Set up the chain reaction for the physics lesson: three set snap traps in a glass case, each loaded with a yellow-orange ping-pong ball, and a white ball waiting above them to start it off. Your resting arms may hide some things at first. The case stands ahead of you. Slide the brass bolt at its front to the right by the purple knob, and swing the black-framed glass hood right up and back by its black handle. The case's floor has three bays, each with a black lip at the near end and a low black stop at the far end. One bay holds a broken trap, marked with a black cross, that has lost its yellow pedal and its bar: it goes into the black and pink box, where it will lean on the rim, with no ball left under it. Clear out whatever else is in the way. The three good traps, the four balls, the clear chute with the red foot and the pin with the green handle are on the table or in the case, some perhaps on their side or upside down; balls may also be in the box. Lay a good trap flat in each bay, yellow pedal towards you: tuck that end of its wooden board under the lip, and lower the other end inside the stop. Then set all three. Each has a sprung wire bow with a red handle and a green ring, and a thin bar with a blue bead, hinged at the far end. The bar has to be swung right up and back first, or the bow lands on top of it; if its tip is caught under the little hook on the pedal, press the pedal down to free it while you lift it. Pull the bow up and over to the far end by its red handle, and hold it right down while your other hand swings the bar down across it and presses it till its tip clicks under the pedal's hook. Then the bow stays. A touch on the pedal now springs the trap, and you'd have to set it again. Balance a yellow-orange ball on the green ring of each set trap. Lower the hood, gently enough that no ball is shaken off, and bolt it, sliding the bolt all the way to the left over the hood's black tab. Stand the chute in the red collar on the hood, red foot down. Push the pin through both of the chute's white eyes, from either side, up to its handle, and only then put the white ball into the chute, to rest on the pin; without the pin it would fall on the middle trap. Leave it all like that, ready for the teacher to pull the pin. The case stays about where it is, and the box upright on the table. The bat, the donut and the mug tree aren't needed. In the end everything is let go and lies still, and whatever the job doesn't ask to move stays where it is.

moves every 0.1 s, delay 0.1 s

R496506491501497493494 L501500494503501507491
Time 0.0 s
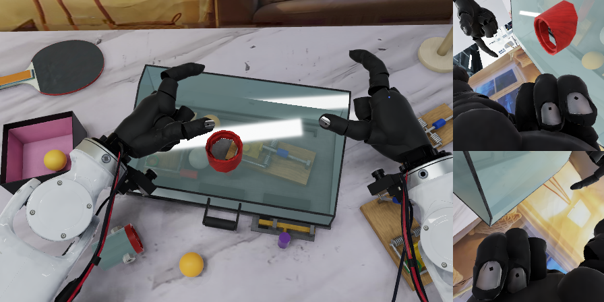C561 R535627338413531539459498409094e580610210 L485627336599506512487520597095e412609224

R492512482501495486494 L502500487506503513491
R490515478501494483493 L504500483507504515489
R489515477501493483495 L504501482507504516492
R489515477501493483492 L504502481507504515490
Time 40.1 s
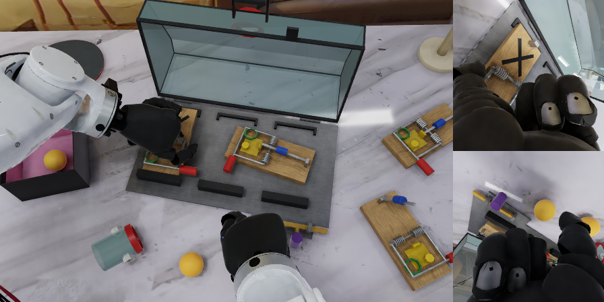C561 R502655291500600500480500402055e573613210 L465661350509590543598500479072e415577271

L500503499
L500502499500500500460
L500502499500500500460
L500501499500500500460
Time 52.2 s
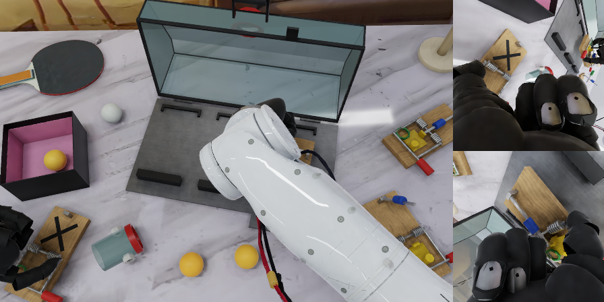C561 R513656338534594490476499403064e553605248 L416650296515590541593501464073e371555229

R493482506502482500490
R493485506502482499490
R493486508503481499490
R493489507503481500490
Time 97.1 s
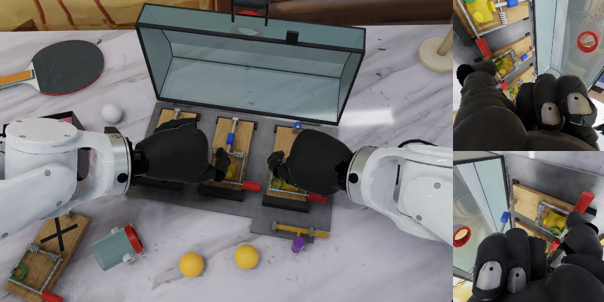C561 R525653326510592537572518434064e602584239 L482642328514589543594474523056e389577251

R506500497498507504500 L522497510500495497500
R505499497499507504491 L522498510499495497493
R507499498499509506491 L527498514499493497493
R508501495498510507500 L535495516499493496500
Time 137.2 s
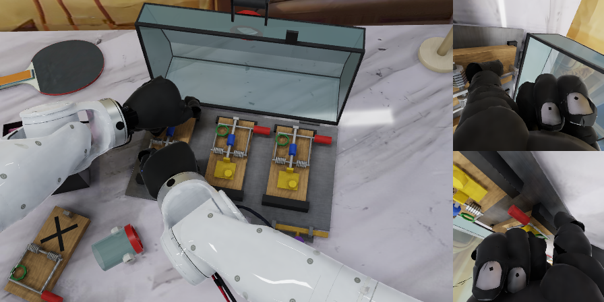C561 R466664326488598515506516401046e553606246 L467660361514589543577462552044e411590259

R503508497 L509504496
R504508496 L508501495
R504508496 L507498495
R504508496 L506496494
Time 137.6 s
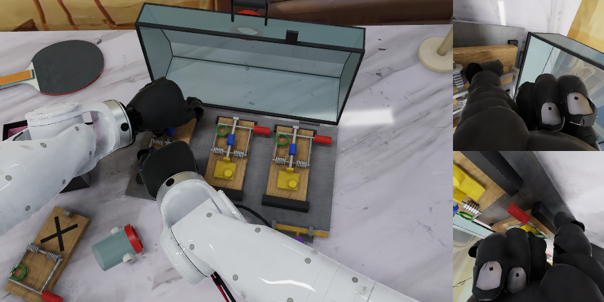C561 R466664327488598516505516401046e552606246 L467660362513589544576463553044e411590259

R504508496 L506495493
R504508496 L507493487
R504508496 L509492482
R504508496 L510487481
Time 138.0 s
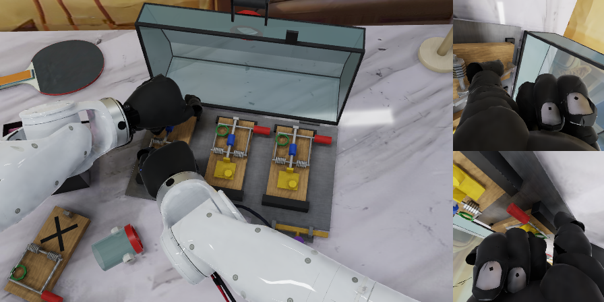C561 R466664327488598516505516401046e552606246 L467657360512589544576463553044e407590257

R504508496 L512481482499503498500
R504508496 L513477492499503498500
R504508496 L510477501
R503508496 L501480513
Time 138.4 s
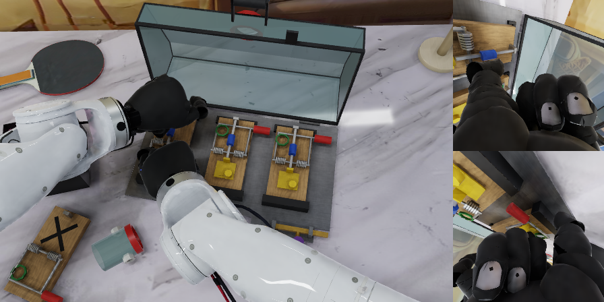C561 R466664327488598516505516401046e552606246 L470650355515589542577463552043e402588254

R503508496 L501485515
R504508496 L502490513
R504508496 L501495507
R503508496 L501497507
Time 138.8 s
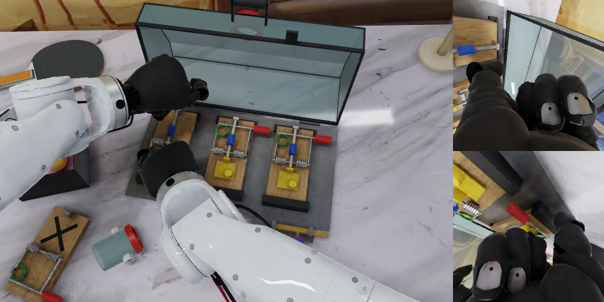C561 R466664327488598516505516401046e552606246 L471644360514589543577463552043e404586257

R503508496 L501499507
R504508496 L501498508
R504508496 L501499507
R503508496 L501499507
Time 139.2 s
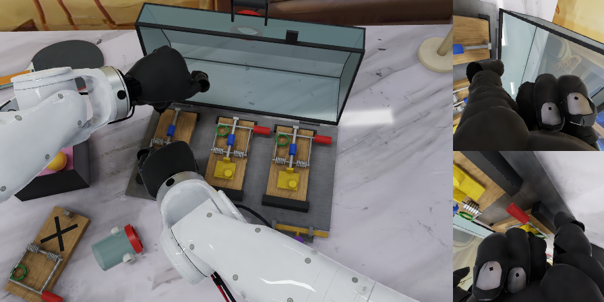C561 R466664327488598516505516401046e552606246 L471643364515589543577462552043e406586259

R503508496 L501499506
R504508496 L501500505
R504508496 L501501502
R503508496
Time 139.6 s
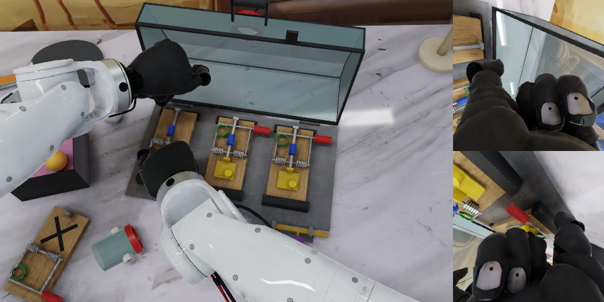C561 R466664327488598516505516401046e552606246 L472642366515589543577462552043e408585261

R503508496
R504508496
R504508496
R503508496
R503508496
R504508496
R504508496
R503508496
R504508496
R504508496
R504508496
R504508496 L492511494
R503508496 L484522488
R503508496 L483532486
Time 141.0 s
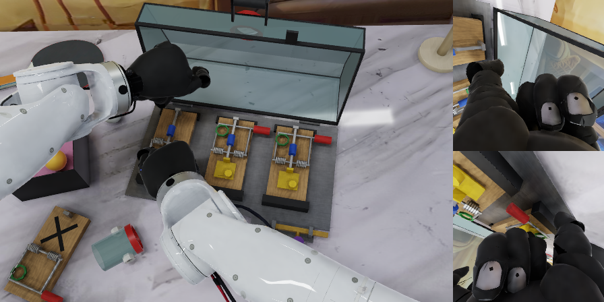C561 R466664327488598516505516401046e552606246 L470644365515589543577462551043e407586260

R504508496 L487532489
R504508496 L494521493
R504508496 L499518497
R504508496 L501517499
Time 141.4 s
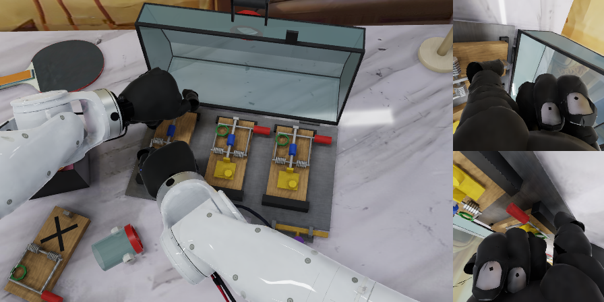C561 R466664327488598516505516401046e552606246 L466654362514589543577463552043e407588258

R504508496 L501516498
R504508496 L500513499
R504508496 L501511499
R504508496 L501508499
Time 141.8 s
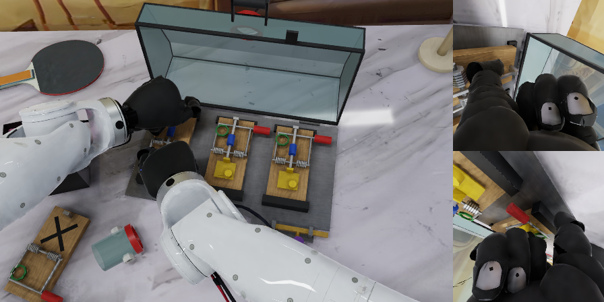C561 R466664327488598516505516401046e552606246 L466660361514589543577463552043e411590259

R504508496 L503504499
R504508496 L505503498
R504508496 L505503498
R504508496 L507503497
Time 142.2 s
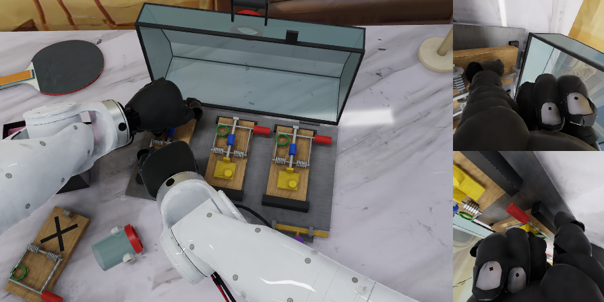C561 R466664327488598516505516401046e552606246 L467661362514589543577463552043e412590259

R504508496 L509503496
R504508496 L508503496
R504508496 L507503496
R504508496 L507503496
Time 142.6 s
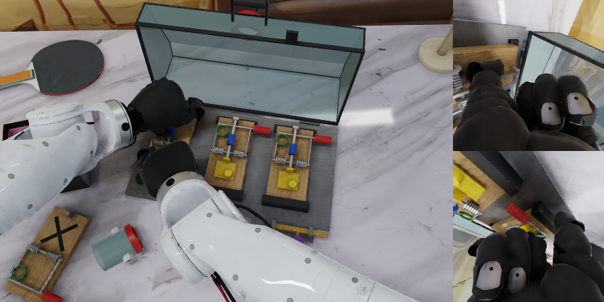C561 R466664327488598516505516401046e552606246 L468661362513589544577463553043e412590259

R504508496 L507503496
R504508496 L507503496
R504508496 L507503496
R504508496 L507503496
R504508496 L507503496
R504508496 L507503496
R504508496 L507503496
R504508496 L507503496
R504508496 L507503496
R504508496 L507503496
R504508496 L507503496
R504508496 L507501496
R504508496 L507500496
R504508496 L507500496
R504508496 L507500496
R504508496 L507501496
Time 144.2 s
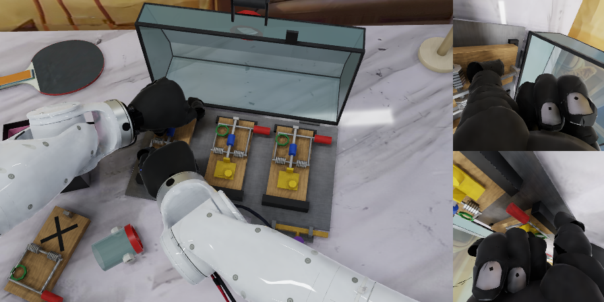C561 R466664327488598516505516401046e552606246 L468661362513589544577463553043e412590259

R504508496 L507501496
R504508496 L507501496
R504508496 L507501496
R504508496 L507501496
R504508496 L507501496
R504508496 L507501496
R504508496 L507501496
R504508496 L507501496
R504508496 L507501496
R504508496 L507501496
R504508496 L506499495
R504508496 L506497495
R504508496 L507497495
R504508496 L507497495
R504508496 L507498495
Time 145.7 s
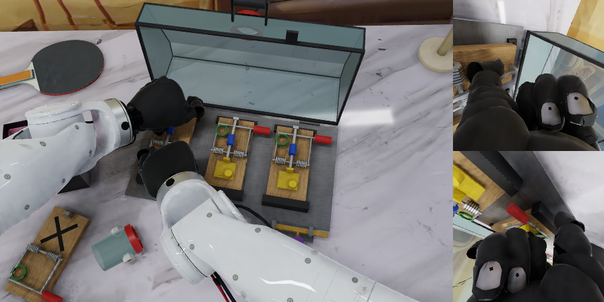C561 R466664327488598516505516401046e552606246 L468660362512589544577463553043e411590259

R504508496 L507500495
R504508496 L507501495
R504508496 L507501495
R504508496 L507501496
R504508496 L507501496
R504508496 L507501496
R504508496 L507501496
R504508496 L507501496
R504508496 L507501496
R504508496 L507501496
R504508496 L507501496
R504508496 L507501496
R504508496 L507497497
R504508496 L507493498
